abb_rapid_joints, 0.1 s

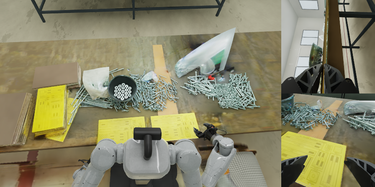R joints -131 -74 150 -122 10 28 71, 257 -407 148, 75 32 -58, 39 -92 0, 79. L joints 140 -62 -100 -71 100 -28 78, 143 296 -2, 84 -54 0, 0 0 -100, 3. Camera -180 40 1300, 53 -1 -85, 1 -100 2
T_ROB_R: MoveAbsJ [-130.8,-74.5,150.0,-121.8,9.8,28.1,71.0], vmax, fine, tool0;
T_ROB_R: g_MoveTo 78.8;
T_ROB_L: MoveAbsJ [140.2,-62.1,-99.7,-70.6,100.1,-28.5,77.9], vmax, fine, tool0;
T_ROB_L: g_MoveTo 2.9;

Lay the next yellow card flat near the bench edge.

T_ROB_L: MoveAbsJ [139.9,-60.9,-98.0,-70.0,98.6,-27.2,77.9], vmax, fine, tool0;
T_ROB_L: g_MoveTo 0.0;
